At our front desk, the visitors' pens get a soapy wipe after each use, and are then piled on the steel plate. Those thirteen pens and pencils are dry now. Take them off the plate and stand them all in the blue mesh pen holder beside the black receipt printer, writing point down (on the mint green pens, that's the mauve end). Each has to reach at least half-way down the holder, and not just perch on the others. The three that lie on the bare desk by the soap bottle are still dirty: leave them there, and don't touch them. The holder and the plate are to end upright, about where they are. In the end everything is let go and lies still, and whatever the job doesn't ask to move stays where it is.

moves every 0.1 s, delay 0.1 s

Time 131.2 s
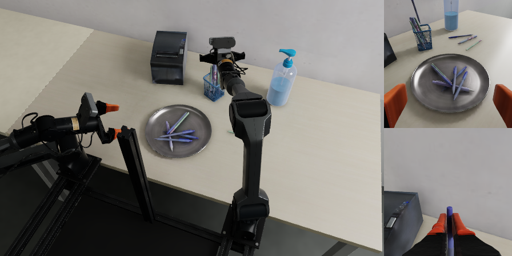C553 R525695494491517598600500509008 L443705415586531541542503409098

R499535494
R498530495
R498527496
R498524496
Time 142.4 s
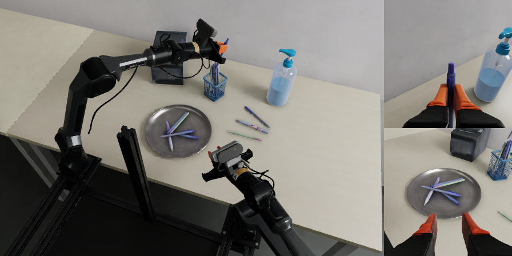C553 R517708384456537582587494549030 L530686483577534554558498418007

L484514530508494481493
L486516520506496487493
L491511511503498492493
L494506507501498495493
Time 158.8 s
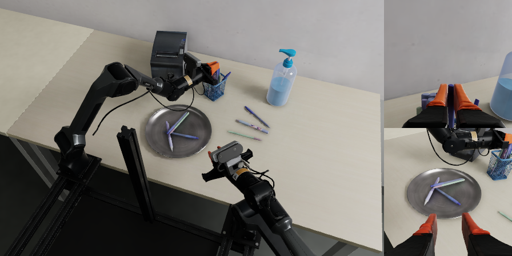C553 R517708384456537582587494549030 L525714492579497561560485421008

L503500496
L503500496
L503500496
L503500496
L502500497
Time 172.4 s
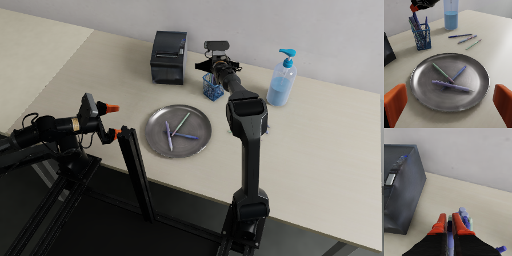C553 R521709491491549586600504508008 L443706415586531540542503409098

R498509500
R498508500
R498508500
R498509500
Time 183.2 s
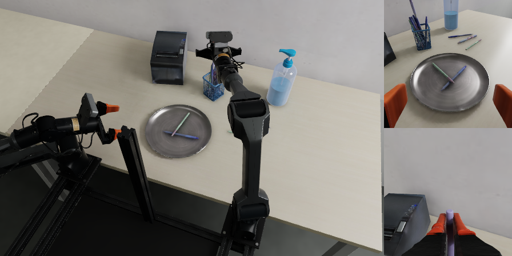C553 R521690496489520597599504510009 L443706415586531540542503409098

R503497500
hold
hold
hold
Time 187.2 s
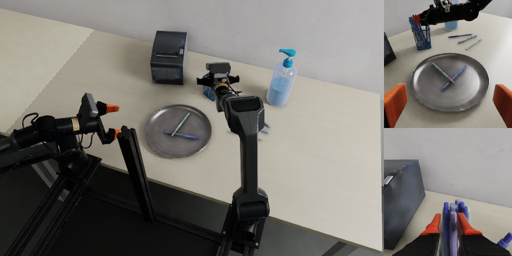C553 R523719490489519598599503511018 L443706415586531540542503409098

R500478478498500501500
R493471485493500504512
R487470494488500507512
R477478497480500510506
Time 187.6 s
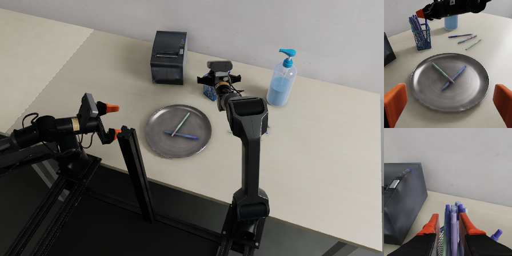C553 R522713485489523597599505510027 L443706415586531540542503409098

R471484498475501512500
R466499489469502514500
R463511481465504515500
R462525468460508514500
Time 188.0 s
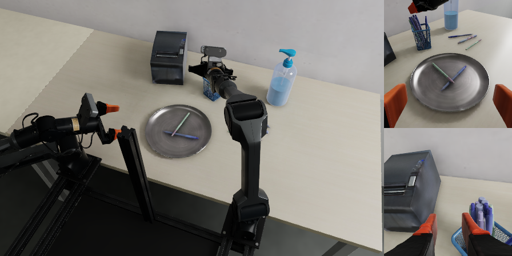C553 R512709484485547587598521506030 L443706415586531540542503409098

R461535459457510512500
R465546449455512508500
R467552441454513504500
R472550435455516501500
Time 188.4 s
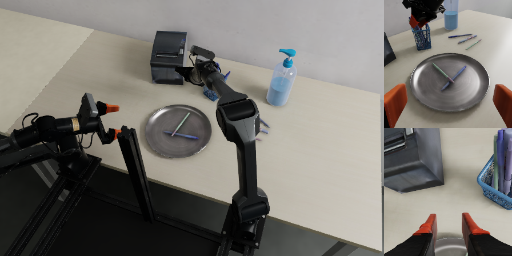C553 R501717474485576564594531486030 L443706415586531540542503409098

R476545432457518498500
R484532443466515496500
R490521455475511496500
R494510474486506498500
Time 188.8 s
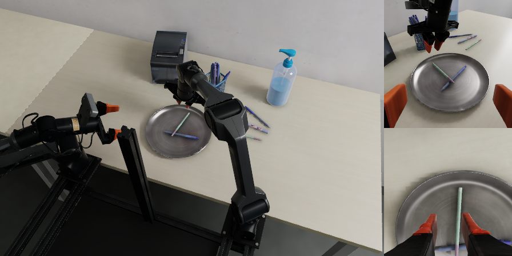C553 R492732452495598522589514457030 L443706415586531540542503409098

R498504487493503499500
R499501494497502500500
R498500496
R499500496
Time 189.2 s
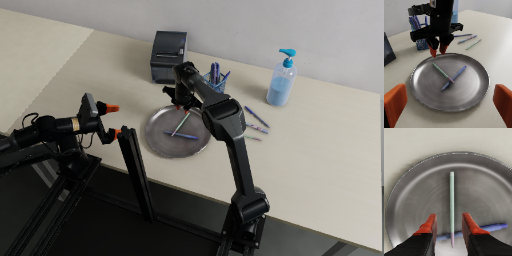C553 R491734448498599515588509453030 L443706415586531540542503409098

R499500496
R499500497
R499500498
hold
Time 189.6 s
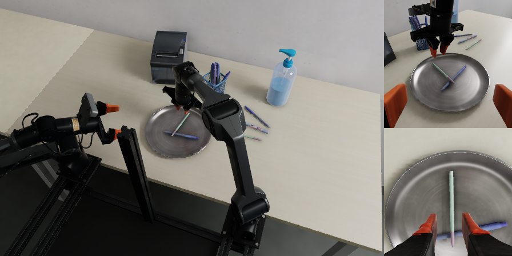C553 R491734447498599514587509452030 L443706415586531540542503409098

hold
hold
hold
R504511510498500499488
R508522519498500499488
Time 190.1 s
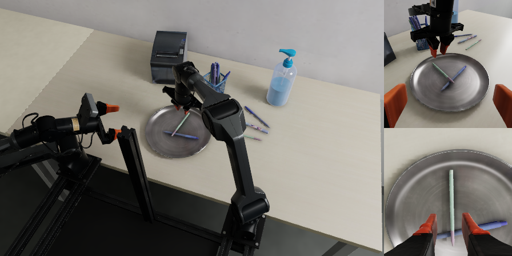C553 R491734448498599514587509452027 L443706415586531540542503409098

R508521516498499499494
R511525514498499499500
R511528514498499499500
R508529511
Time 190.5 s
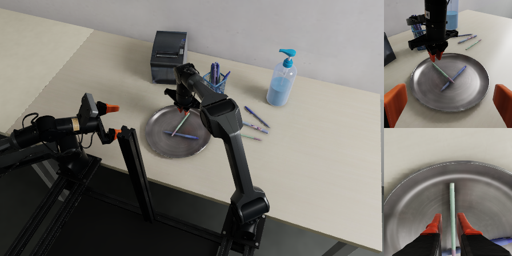C553 R492741451499599511587506451018 L443706415586531540542503409098

R506529508
R504523507
R503520505
R504513503
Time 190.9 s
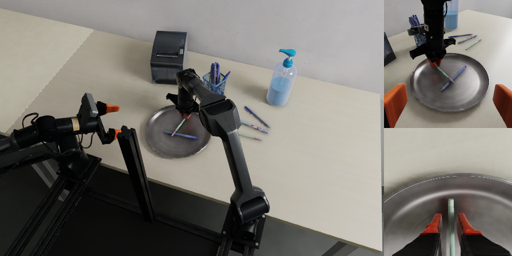C553 R494750453500600509587505451018 L443706415586531540542503409098

R504508502
R504504502
R504504502
R504504502500499500482
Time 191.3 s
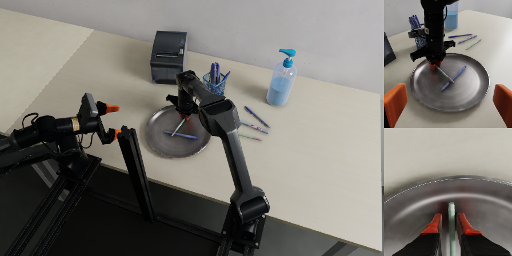C553 R494752453499600509587505451018 L443706415586531540542503409098

R504504502500499500482
R503503501500500500495
R503503500
R502503500
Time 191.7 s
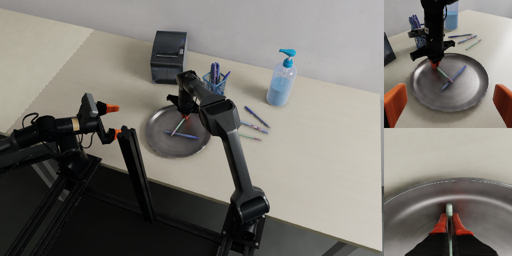C553 R494752454499600509588506452005 L443706415586531540542503409098

R502494499
R502485499
R502474498501500500496
R502464499
R500452498505500501496
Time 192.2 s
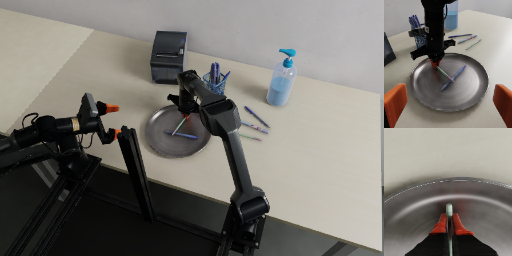C553 R495750454499600509587505452005 L443706415586531540542503409098

R499446498506500502496
R499458498505500502496
R500475497
R500487497
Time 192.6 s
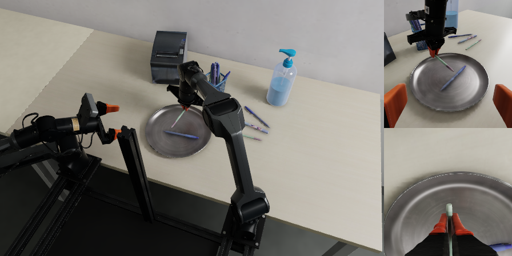C553 R494738454497599514587510452005 L443706415586531540542503409098

R500492497
R500491497
R500491497
R500492498
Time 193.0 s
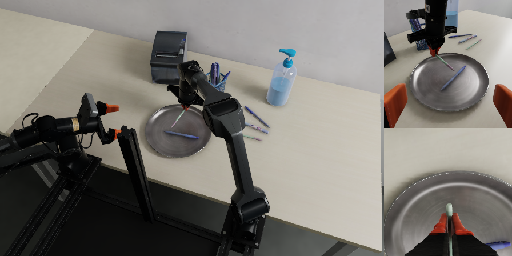C553 R495738454497599514587510452005 L443706415586531540542503409098

R499493500
R499496500
R499498501
R499498502
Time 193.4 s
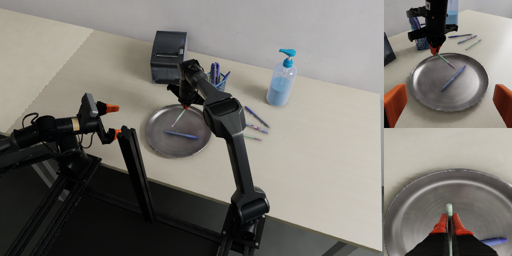C553 R495736453497599514587509452005 L443706415586531540542503409098

R499498501
R499498501
R499498501
hold
hold
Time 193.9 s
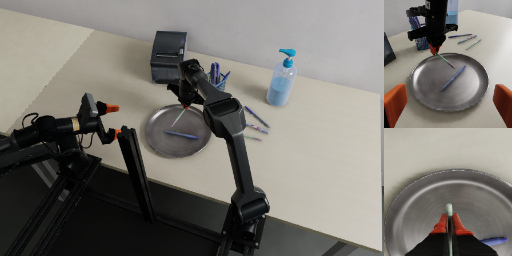C553 R495736453497599514587510452005 L443706415586531540542503409098

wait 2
R501497509505498501496
R502494517509496502496
R505482535519492503496
R511472549527489503496
R517461555532488502496
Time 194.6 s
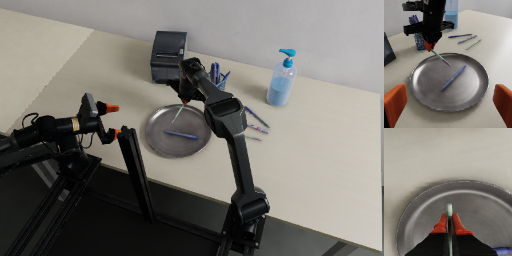C553 R494732460493596526589518458005 L443706415586531540542503409098

R520454556534488500496
R522448552534488498496
R523445548534489496496
R526443543535491493496
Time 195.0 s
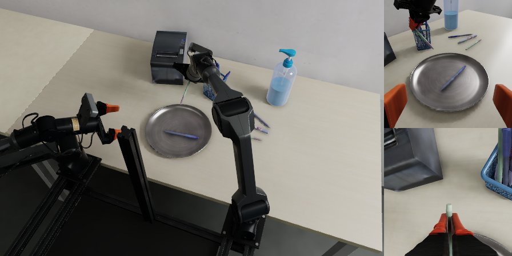C553 R499716477486580558593531480005 L443706415586531540542503409098

R528442540536492492496
R532443535538493489496
R535443531539495487496
R536453522538497486496
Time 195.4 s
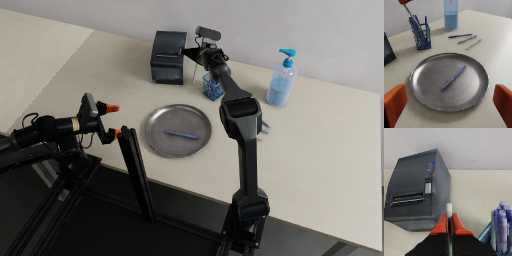C553 R507700489484557581596529498005 L443706415586531540542503409098

R535463515537499485496
R532482504532500486496
R530496497528502487496
R523503493520502492496
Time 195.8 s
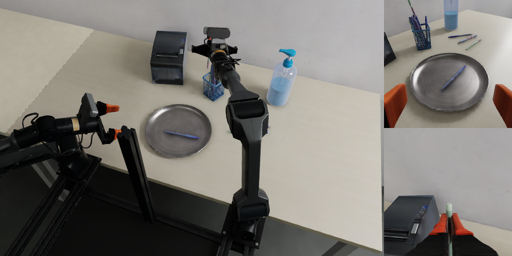C553 R517688495487523596599512511005 L443706415586531540542503409098

R517505492515502494496
R511503495509502496496
R507501498505501497496
R506501500502501499496
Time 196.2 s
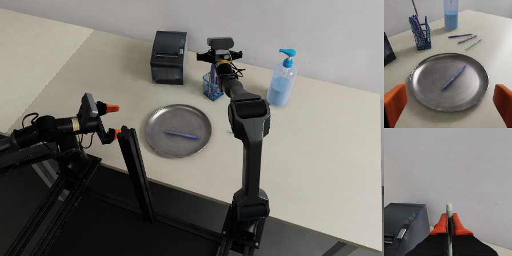C553 R522689493489506599599503511005 L443706415586531540542503409098

R506502500
R506502500
R506502500
R505502500
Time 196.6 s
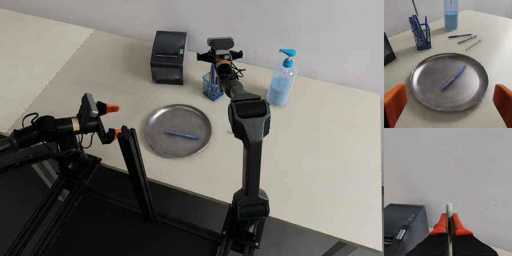C553 R522689493489506599599502511005 L443706415586531540542503409098

R503503500
R501502500
R500502500
hold
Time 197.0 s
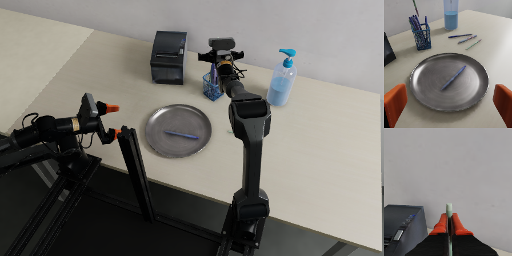C553 R523689493489505599599502511005 L443706415586531540542503409098

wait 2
R500516498500500499509
R501531496
R500540494
R500543494
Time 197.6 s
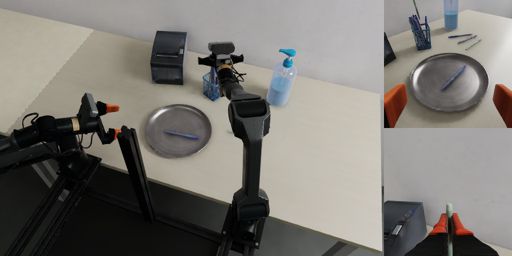C553 R524694492489505599599501511006 L443706415586531540542503409098

R500538494
R499533494
R499528495
R499526496
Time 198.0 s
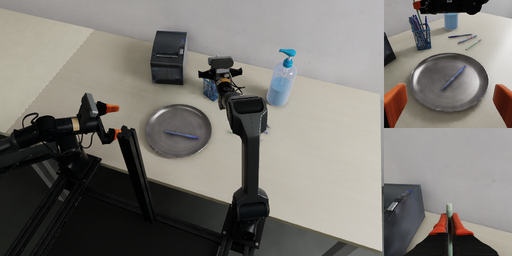C553 R524708490489505599599501511006 L443706415586531540542503409098

R498523496
R498522496
R498520496
R497519496
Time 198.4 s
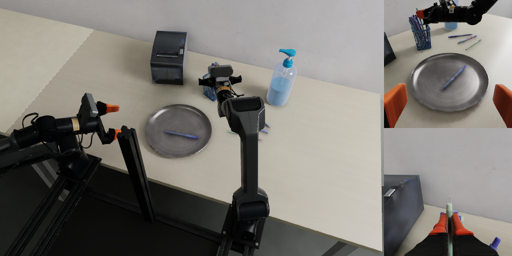C553 R524716488489505599599501511006 L443706415586531540542503409098

R497512498
R497505499
R497501499
R497500500
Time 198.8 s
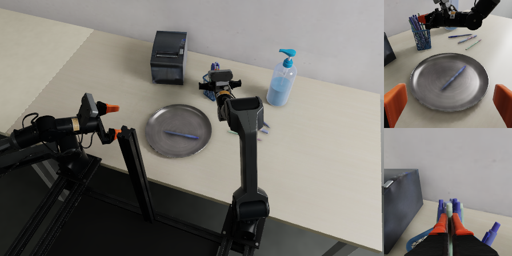C553 R525719488490505599599501510006 L443706415586531540542503409098

R497500500
R497500500
R498500500
R498500500
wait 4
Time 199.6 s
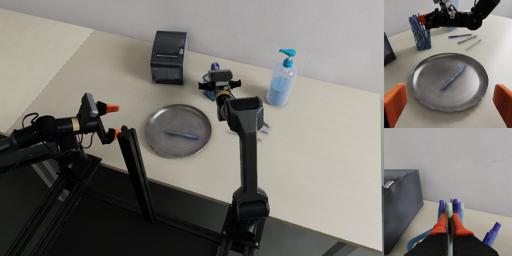C553 R524719487490505599599501510006 L443706415586531540542503409098

hold
hold
R500500500499500500514
R500500500499500500509
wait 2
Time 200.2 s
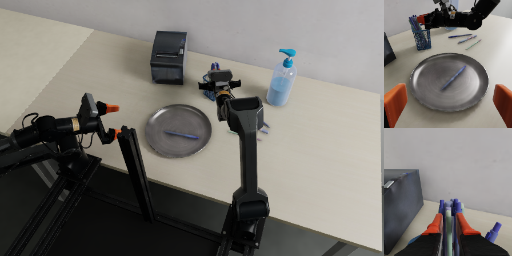C553 R524719487490505599599501510016 L443706415586531540542503409098

hold
hold
hold
R500497496
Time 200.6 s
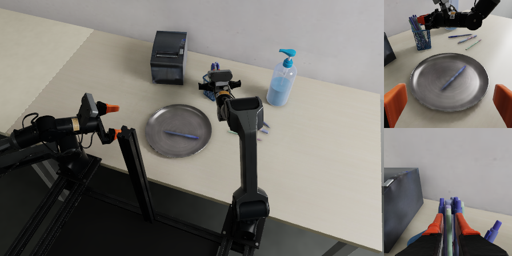C553 R524720487490506599599501510015 L443706415586531540542503409098

R501494491
R500486479
R498478469500499500500
R490464460499497500500
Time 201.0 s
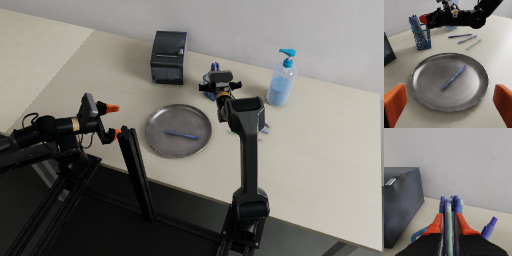C553 R524719485490507599599501510015 L443706415586531540542503409098

R484453455498495499500
R479451449496493498515 L502496501500501505460
R478454444494493497515 L505491501500502509460
R480462438493493497507 L515485504500504520460
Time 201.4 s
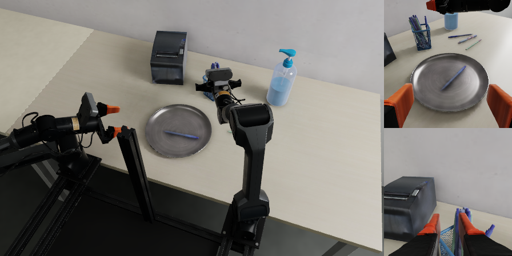C553 R519701468485509598599501515026 L443705415586533540542503409074

R481469433493492496500 L524482507500506528465
R487478429493492496500 L537485511499509534478
R490484426492492496500 L545490514499511537492
R495494424492492496500 L553503516498513537500
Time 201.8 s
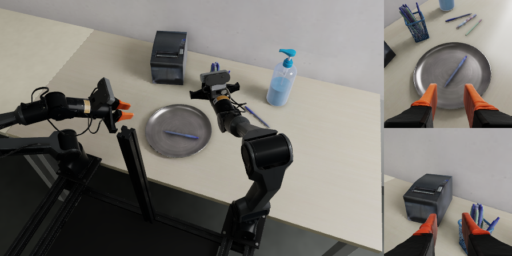C553 R513689445476516596597499525029 L452698418574557535532515406030

R497501422492492495500 L556513517496514537500
R501512422492492495500 L558528518496516536500
R503520423492491494500 L559537517494517535500
R508530427492492495500 L555550514493516533500
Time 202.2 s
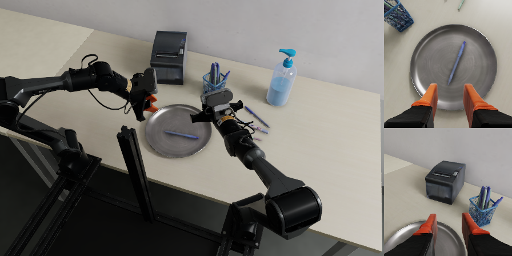C553 R512687418467524592594497534029 L472701425549584522510520403030

R510537429492492494500 L551557511492516532500
R511545435492492494500 L542563508492516529500
R512550441492492494500 L535566506491515527500
R510543457494494495500 L522555502492512521500
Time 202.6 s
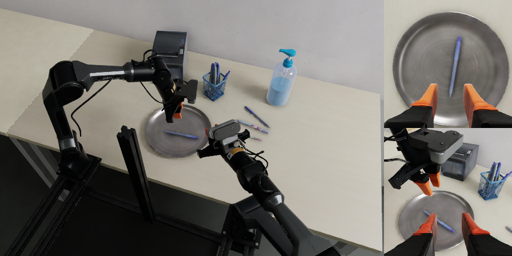C553 R515697394460531586590496544029 L490720431520598509488511401030

R507535471495495495500 L513542498494509516500
R504520486498498496500 L505523496496506509500
R502510494 L501510495498503505500
R501504499 L498503495498502503500
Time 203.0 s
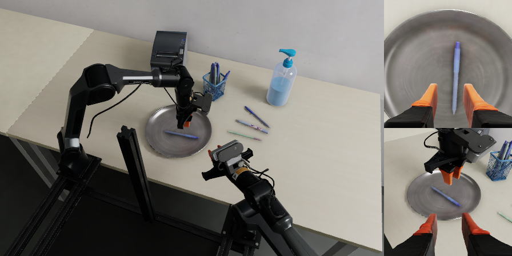C553 R517707385456536582587495549029 L496733433506600502479504402030

R501502500 L497502495
R501502500 L497503495
R501503500 L497503496
R501502500 L497503496
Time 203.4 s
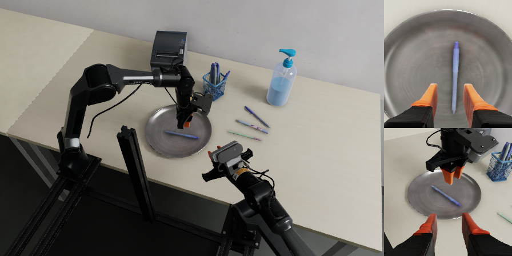C553 R517707384456536582586493550029 L496733432505600502478503403030

L498502497
hold
hold
hold
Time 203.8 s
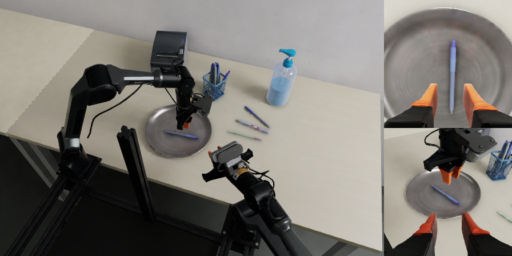C553 R517708384456537582587493549029 L495733431504600501477501403030

hold
L509512497500500501491
L519523494499500503491
L518521494
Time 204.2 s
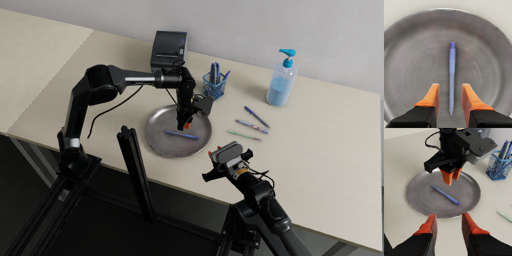C553 R517708384456537582587493549029 L497735431503600500476501403024

L515524495
L513527496500499501500
L512529499
L510528500
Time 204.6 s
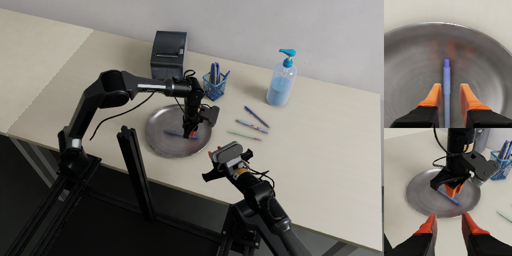C553 R517708384456537582587493549029 L500745428498600498475498403022

L508522502
L505519502
L502512501
L501507501
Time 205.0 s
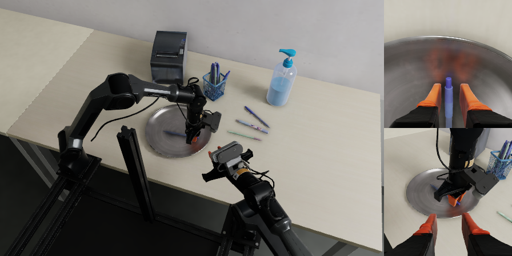C553 R517708384456537582587493549029 L502752428499600499475498403022

L501504501
L501504501
L501504501500499499478
L501504501500499499478
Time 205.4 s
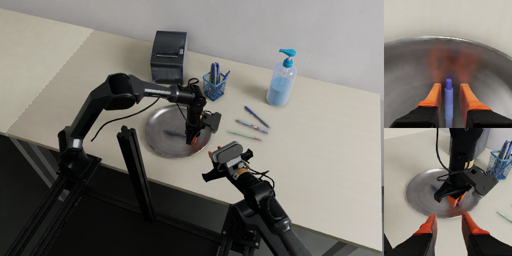C553 R517708384456537582587493549029 L502752428499600499475499403014

L499503500500499500492
L499503500500499500493
L499503500500499500493
L499503500
L499494500
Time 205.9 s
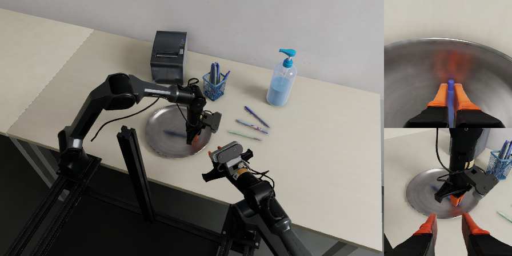C553 R517708384456537582587493549029 L503752428500600499475499403007

L499485500
L499474500500500499493
L500464500
L501452500502501496493
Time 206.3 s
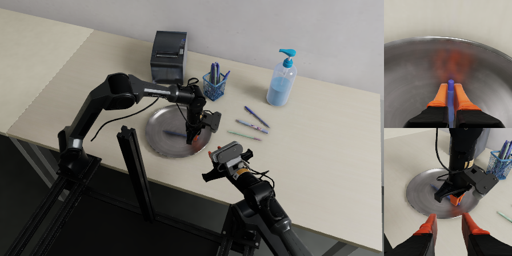C553 R517708384456537582587493549029 L502751428500600499476499403007

L501444500502501494493
L502455501502501495493
L502470501502501497493
L501481501
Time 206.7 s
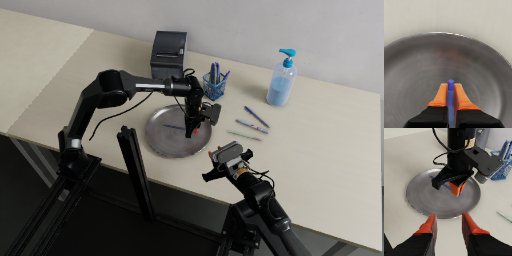C553 R517708384456537582587493549029 L502740428503600500476501403007

L501485501
L501485502
L501485502
L501486502
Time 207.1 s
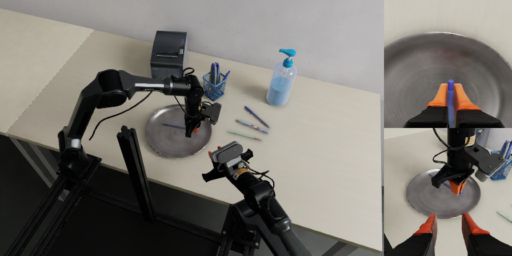C553 R517708384456537582587493549029 L502739428503600500476501403007

L501491501
L500496501
hold
hold
